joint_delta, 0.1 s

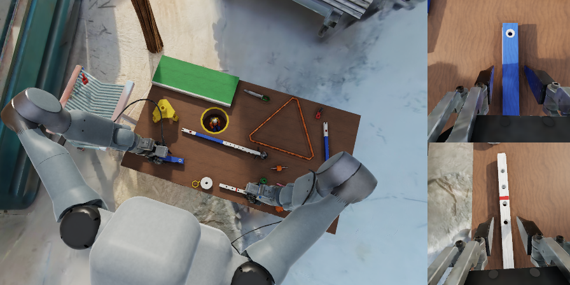R joints -144 -62 30 106 58 24 6, 261 -181 176, -1 51 -86, 100 2 0, 34. L joints 147 40 -50 -104 -52 -3 7, 304 187 176, 6 -49 -87, -99 -12 0, 41. Camera 115 -83 1541, 23 7 -97, 30 -95 0

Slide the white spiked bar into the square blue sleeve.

R493498504497502496505501 L511506494505496497495499
